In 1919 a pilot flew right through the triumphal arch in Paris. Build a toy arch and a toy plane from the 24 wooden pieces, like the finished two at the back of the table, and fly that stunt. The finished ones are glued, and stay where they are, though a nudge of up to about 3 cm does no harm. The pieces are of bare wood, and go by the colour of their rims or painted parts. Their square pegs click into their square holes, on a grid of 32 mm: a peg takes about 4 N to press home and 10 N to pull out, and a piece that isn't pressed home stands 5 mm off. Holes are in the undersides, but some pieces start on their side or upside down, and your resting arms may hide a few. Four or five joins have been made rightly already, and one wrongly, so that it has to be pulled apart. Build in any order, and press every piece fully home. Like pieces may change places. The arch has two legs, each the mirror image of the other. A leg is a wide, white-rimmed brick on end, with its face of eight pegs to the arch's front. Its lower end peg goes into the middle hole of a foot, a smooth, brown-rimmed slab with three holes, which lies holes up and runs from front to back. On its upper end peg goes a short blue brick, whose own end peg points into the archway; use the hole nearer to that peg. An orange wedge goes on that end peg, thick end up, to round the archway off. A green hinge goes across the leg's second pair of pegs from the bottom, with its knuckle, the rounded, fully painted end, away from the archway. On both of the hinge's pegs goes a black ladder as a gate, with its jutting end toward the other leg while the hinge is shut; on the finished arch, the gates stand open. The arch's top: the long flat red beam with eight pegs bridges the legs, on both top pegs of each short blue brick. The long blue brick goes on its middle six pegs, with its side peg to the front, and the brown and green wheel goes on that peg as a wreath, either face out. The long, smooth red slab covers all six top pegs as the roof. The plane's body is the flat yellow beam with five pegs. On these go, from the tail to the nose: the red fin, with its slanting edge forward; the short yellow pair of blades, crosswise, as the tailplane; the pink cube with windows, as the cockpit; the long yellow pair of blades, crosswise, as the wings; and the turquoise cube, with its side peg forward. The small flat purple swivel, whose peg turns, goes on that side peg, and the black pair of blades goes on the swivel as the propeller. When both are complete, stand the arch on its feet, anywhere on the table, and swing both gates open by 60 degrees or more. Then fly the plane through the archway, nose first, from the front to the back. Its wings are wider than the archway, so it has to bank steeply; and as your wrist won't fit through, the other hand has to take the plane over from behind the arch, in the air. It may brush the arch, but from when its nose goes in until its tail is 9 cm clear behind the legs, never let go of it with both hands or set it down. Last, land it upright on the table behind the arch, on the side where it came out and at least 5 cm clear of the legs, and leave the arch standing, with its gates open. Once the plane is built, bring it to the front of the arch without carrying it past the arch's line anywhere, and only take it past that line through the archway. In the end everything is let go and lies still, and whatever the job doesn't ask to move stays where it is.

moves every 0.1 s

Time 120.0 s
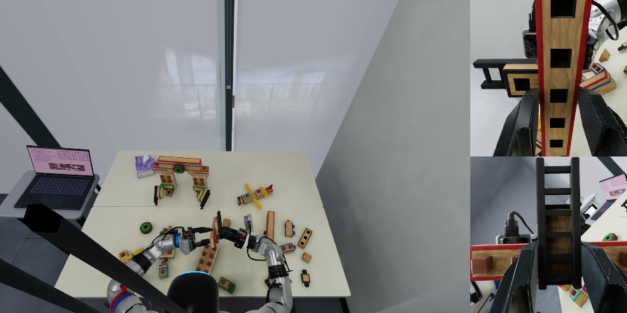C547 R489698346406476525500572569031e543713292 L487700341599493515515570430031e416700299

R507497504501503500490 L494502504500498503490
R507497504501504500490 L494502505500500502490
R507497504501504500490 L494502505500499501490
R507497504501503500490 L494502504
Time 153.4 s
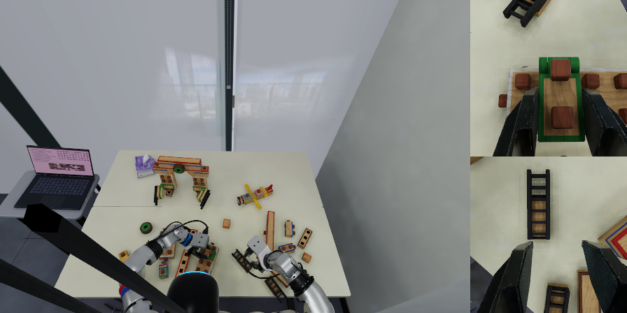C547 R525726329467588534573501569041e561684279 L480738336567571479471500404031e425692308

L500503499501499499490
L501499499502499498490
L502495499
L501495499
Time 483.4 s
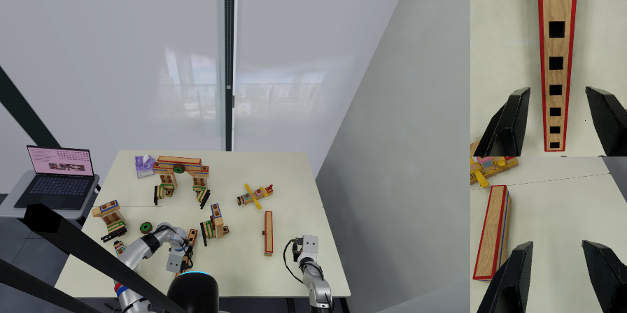C547 R569713339510556582599502487041e561693259 L454737333499600498402500520048e424681308

L500498503
L500498503
L500498503
L501499503
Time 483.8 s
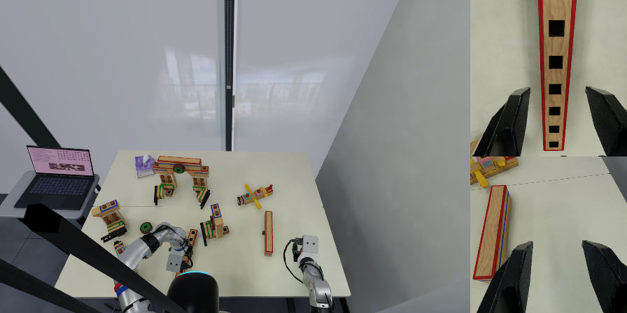C547 R569713339510556582599502487041e561693259 L454737334500600499402500519048e424681308

L501499502
hold
hold
hold
L501510500501501500500
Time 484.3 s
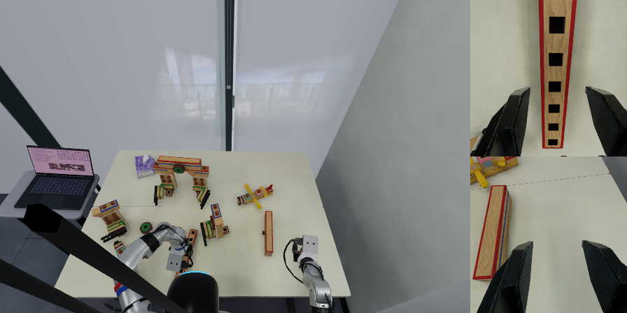C547 R569713339510556582599502487041e561693259 L454737334500600499402500518048e424681308

L501518500502501500500
L501521501503501500500
L501518501
L501515501
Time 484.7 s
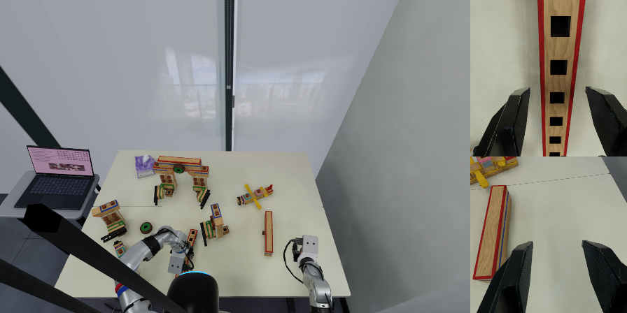C547 R569713339510556582599502487041e561693259 L455743335500600502402500519048e424685308

L500513500
L500511500
L499508500
L499508500
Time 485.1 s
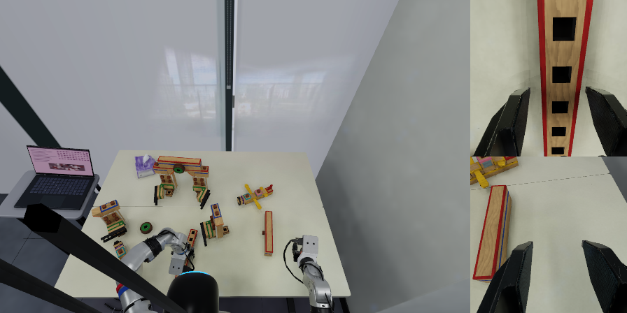C547 R569713339510556582599502487041e561693259 L455746335501600502402500520048e424686308

L499509499
L500510499
L500508499
L500505499499500500460
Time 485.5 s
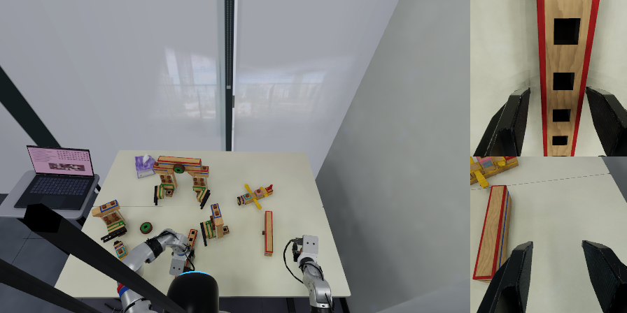C547 R569713339510556582599502487041e561693259 L455748335501600502402500519042e425688308

L499503499499500500460
L499502498499500500466
L499502498500500500470
L499502498499500500470
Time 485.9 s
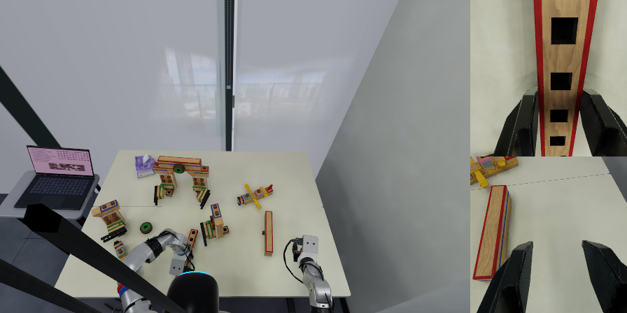C547 R569713339510556582599502487041e561693259 L455748335501600502402500519031e425688308

L499502498499500501470
L499502498
L499502498
L500501498
L500501498
hold
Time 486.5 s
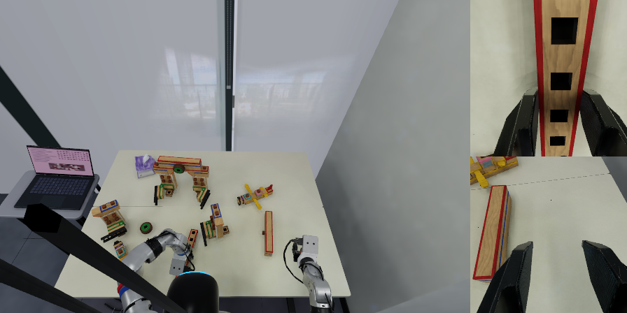C547 R569713339510556582599502487041e561693259 L455748335501600502402500519031e425688308

hold
hold
L500495499
L500488499
L500478500
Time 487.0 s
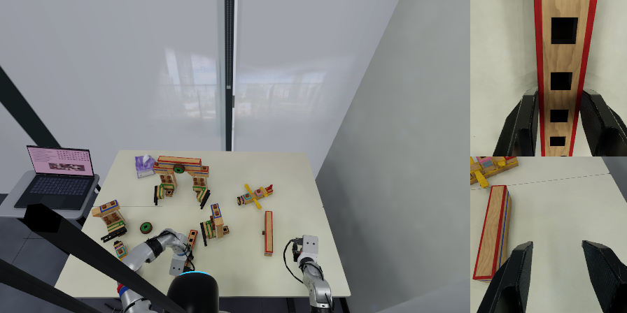C547 R569713339510556582599502487041e561693259 L455747334500600500402500519031e425687308

L500469502
L501460503
L502456502
L502461502
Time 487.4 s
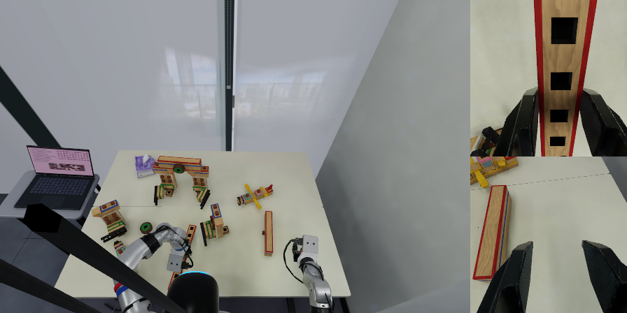C547 R569713339510556582599502487041e561693259 L454735334499600501402499519031e424680308

L504461500501500496490
L506459499502500495490
L508454498502500494490
L513457492502501490490
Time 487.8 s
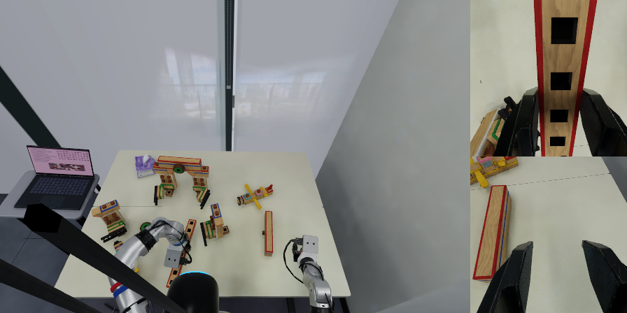C547 R569713339510556582599502487041e561693259 L456722334504600502402503519031e423673306

L517459488502501486490e492474486
L518463487503502485490e491477485
L522466483503502483490
L523470480502502481490
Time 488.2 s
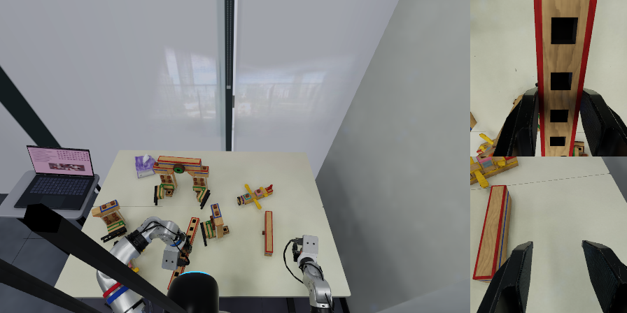C547 R569713339510556582599502487041e561693259 L461710328520598503404519521031e420666302

L520476484503501484490
L524478485504501482490
L527479484504500480490
L530481486505498477490
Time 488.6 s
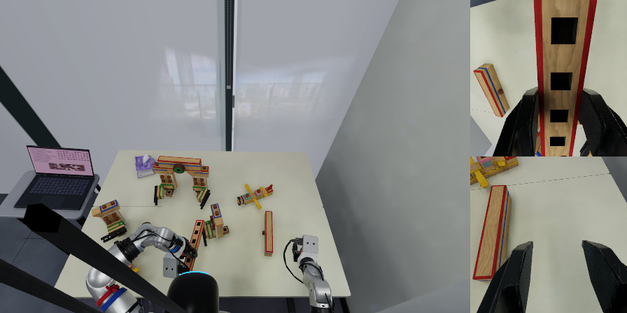C547 R569713339510556582599502487041e561693259 L469704322541591505410539521031e415666297

L530485490505496478490
L528489497506494478490
L527489502507493478490
L525490509508493478490
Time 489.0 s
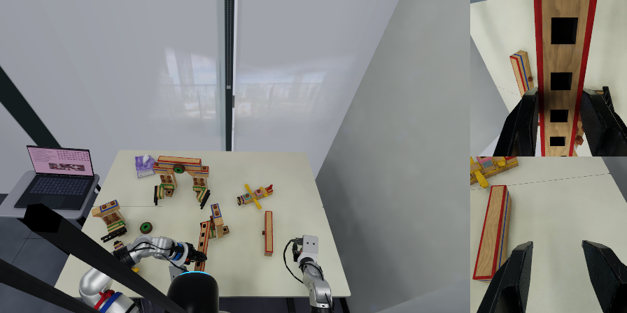C547 R569713339510556582599502487041e561693259 L478702320559580509420557517031e412667294

L524489513508493478490
R490501501500496504509 L522488517509492478490
R479501501500491509508 L520486519510492478490
R470502501500487513505 L517485520511492478490
